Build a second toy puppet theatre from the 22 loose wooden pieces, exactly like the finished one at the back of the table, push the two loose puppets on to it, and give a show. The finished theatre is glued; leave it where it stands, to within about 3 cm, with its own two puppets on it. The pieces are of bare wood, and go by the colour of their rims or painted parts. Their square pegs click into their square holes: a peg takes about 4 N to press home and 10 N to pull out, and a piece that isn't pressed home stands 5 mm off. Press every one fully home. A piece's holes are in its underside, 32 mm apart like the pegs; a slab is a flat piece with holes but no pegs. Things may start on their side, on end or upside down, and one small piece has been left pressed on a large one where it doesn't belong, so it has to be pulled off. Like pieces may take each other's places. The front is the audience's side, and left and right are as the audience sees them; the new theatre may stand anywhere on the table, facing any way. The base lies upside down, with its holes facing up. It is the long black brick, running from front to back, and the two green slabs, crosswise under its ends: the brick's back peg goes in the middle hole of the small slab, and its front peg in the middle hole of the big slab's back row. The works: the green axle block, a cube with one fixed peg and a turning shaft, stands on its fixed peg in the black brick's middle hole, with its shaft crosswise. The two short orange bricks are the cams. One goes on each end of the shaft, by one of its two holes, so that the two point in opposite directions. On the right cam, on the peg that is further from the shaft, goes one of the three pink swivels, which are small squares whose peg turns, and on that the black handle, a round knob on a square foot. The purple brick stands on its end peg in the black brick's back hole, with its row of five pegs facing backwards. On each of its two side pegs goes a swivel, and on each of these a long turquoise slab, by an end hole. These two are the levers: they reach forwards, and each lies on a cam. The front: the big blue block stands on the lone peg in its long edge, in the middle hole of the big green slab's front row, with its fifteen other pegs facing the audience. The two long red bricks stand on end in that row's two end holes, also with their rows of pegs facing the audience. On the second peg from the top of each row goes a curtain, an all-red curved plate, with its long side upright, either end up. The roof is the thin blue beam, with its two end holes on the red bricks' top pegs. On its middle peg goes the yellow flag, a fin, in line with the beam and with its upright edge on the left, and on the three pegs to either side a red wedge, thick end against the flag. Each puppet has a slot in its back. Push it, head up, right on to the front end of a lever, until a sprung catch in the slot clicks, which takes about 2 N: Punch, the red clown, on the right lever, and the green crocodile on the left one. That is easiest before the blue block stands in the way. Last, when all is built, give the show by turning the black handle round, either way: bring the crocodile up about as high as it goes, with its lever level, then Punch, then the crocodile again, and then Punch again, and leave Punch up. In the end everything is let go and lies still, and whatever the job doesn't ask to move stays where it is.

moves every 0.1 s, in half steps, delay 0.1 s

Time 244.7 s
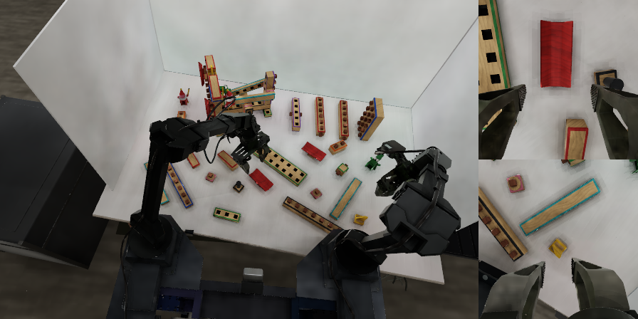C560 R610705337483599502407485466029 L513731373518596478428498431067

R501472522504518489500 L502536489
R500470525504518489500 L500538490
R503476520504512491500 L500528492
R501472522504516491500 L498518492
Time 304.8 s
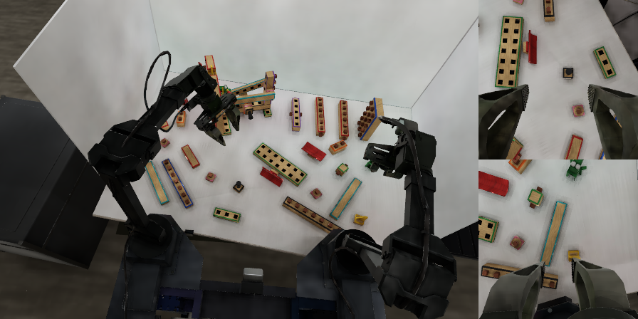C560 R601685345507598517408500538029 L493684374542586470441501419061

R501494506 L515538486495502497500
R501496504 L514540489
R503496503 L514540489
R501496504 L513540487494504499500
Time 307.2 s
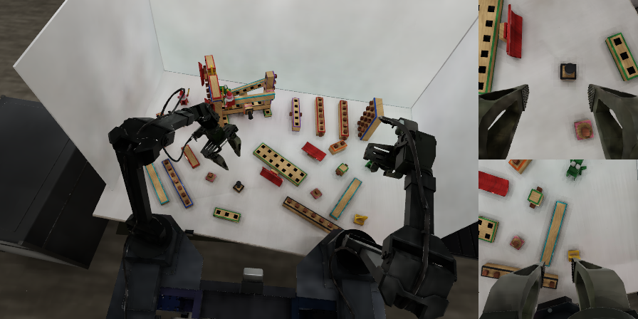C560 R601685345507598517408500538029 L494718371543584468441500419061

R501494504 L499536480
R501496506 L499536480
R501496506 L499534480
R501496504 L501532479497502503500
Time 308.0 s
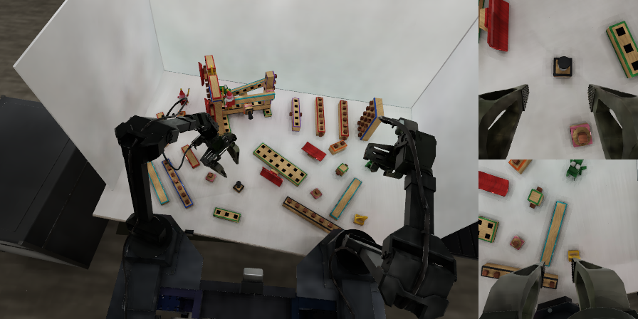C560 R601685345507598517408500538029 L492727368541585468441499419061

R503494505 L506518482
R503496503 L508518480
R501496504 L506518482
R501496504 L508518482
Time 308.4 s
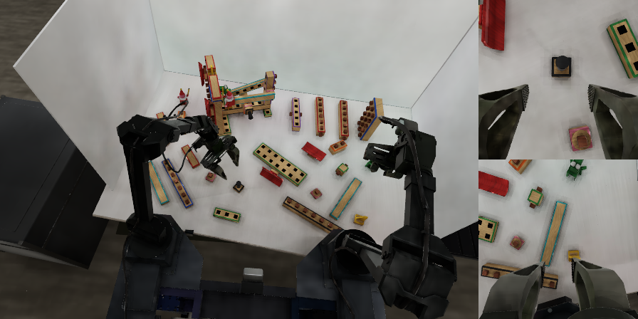C560 R601685345507598517408500538029 L492729367541585468441499419061

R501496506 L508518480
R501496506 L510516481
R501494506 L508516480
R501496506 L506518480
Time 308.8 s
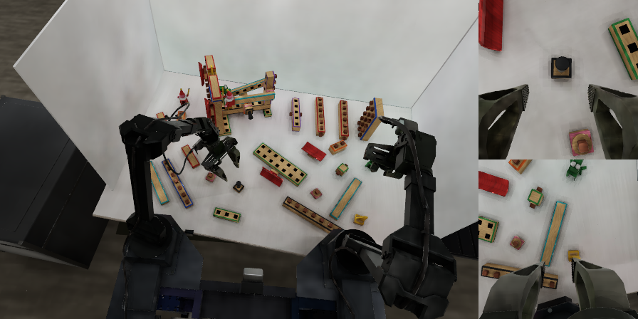C560 R601685345507598517408500538029 L493731367541585468441499419061

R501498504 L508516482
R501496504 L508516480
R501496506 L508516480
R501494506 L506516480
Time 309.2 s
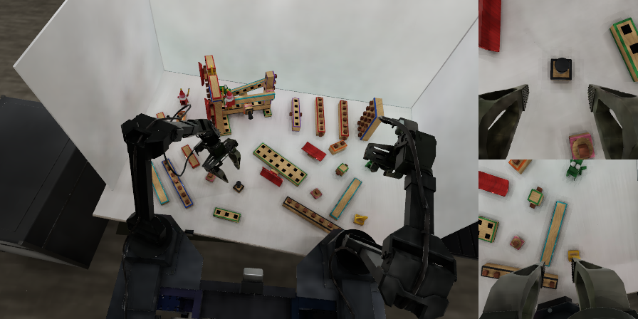C560 R601685345507598517408500538029 L493733366541585468441499419061

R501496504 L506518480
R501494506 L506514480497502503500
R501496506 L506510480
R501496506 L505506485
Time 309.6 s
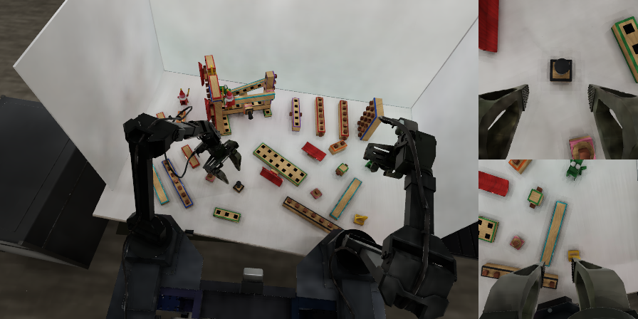C560 R601685345507598517408500538029 L494735366541586469441499420061

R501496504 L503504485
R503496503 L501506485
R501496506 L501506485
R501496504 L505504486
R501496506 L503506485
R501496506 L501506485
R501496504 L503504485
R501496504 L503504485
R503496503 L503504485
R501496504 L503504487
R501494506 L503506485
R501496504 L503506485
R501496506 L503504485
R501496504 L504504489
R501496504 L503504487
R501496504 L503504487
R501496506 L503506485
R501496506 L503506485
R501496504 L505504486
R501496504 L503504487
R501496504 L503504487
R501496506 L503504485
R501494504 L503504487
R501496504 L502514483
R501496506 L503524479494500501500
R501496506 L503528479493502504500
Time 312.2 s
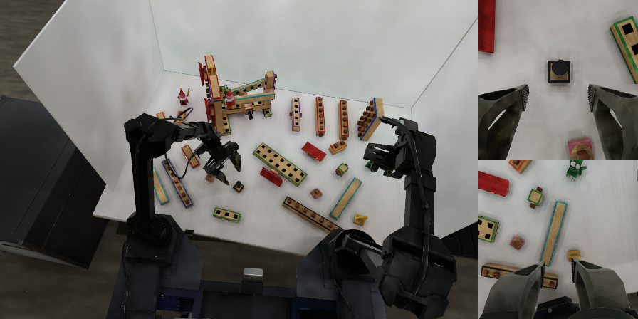C560 R601685345507598517408500538029 L494736365540586468441498420061

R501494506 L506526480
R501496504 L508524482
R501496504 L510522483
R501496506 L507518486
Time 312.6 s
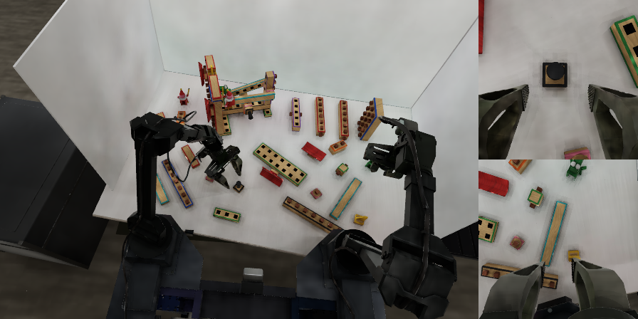C560 R601685345507598517408500538029 L495740363539586466441495420061

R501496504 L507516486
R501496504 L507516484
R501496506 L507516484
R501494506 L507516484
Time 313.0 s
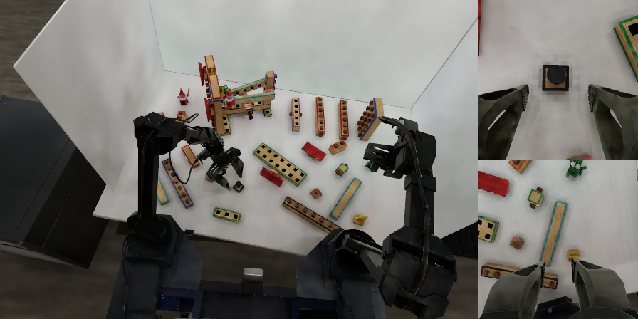C560 R601685345507598517408500538029 L496742362539586466441496420061

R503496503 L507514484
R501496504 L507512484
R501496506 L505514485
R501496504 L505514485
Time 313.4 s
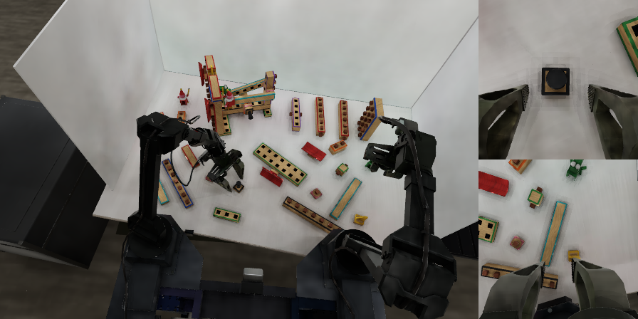C560 R601685345507598517408500538029 L497744361539586466441496420061

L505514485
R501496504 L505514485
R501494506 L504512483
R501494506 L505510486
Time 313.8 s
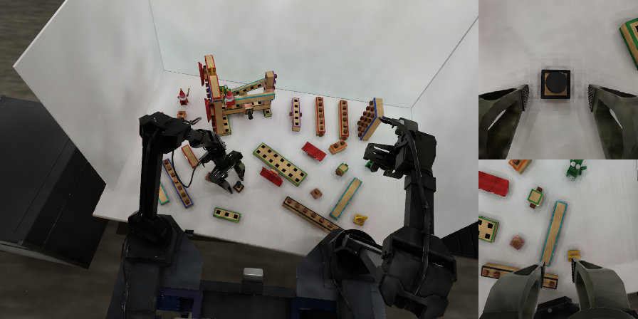C560 R601685345507598517408500538029 L497745361539586466441496420061

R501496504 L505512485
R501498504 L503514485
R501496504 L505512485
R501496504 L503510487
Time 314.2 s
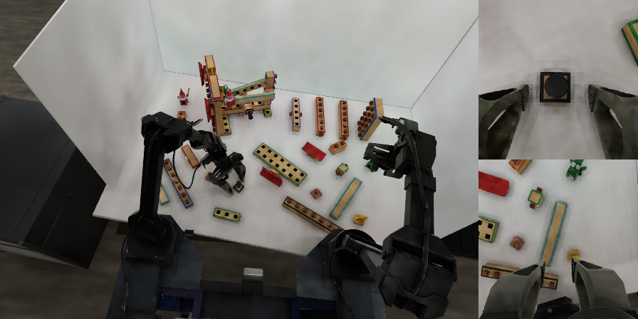C560 R601685345507598517408500538029 L498747360539586466441496420061

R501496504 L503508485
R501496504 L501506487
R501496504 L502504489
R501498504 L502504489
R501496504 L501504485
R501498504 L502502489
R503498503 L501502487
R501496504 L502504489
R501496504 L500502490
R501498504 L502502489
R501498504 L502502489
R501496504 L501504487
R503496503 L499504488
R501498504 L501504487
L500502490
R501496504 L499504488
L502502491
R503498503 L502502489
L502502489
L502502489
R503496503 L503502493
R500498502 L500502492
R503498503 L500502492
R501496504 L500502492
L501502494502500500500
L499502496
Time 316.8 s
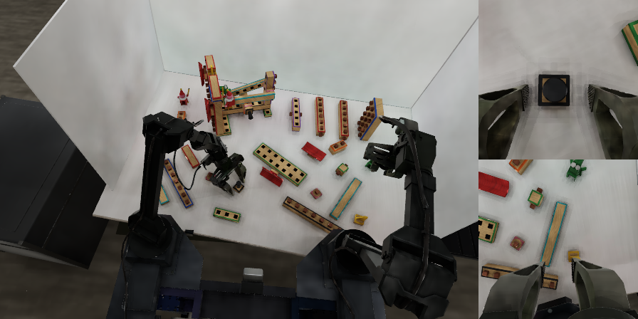C560 R602685345507598517408500538029 L498748359539586466440495420061

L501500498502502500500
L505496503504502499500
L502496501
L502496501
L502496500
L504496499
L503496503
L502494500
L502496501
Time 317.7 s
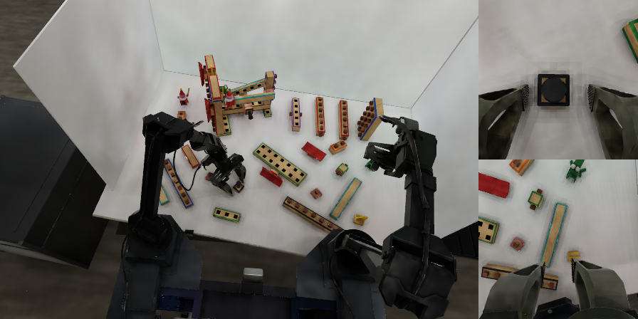C560 R602685346507598517408500538029 L498748359539586467440496420061

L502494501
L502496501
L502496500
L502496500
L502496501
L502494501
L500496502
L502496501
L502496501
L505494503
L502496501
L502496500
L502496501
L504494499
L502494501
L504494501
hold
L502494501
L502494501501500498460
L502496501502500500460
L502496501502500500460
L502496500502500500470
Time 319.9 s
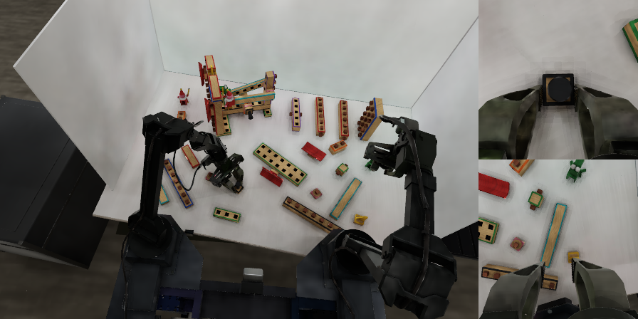C560 R602685346507598518408500538029 L498748360539586467440497420031

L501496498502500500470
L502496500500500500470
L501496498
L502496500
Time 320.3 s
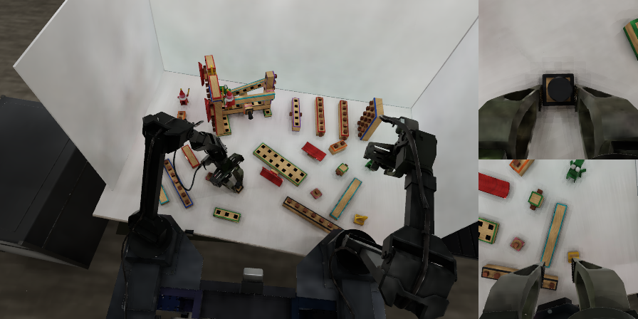C560 R602685346507598518408500538029 L498748360539586467440497420031

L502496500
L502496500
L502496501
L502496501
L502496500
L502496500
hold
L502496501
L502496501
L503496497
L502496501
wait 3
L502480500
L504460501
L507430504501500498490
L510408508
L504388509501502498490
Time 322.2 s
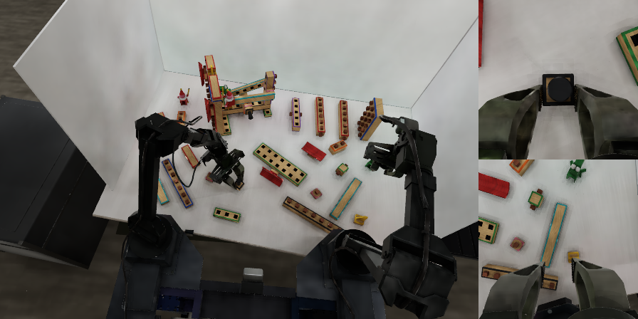C560 R602685346507598517408500538029 L499739360540586468441497420031

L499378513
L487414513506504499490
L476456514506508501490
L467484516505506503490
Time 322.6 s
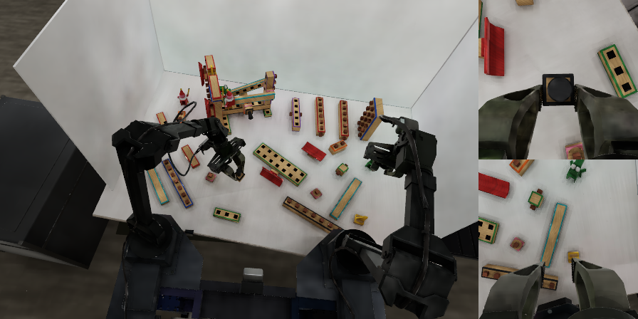C560 R602685346507598517408500538029 L498722360539586468438499421031

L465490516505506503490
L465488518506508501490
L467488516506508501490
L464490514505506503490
